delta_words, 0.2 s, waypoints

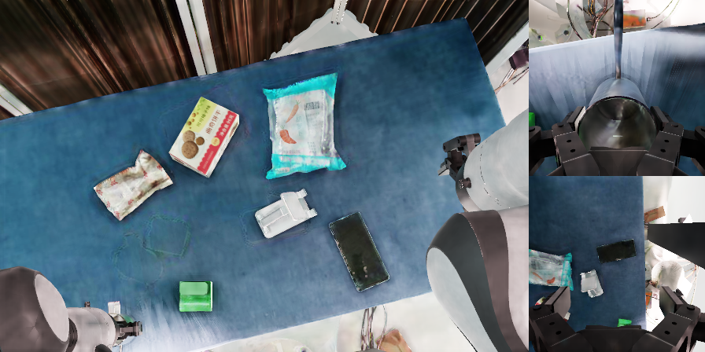R 249 728 138, -1 100 1, 17 1 -99, 85. L -298 1167 -31, 1 100 1, -100 1 -9, 62. Camera 1245, 0 97 24, 100 0 0

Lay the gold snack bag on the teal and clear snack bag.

L left 2 up 9 near 5 tipaway 0 close 40
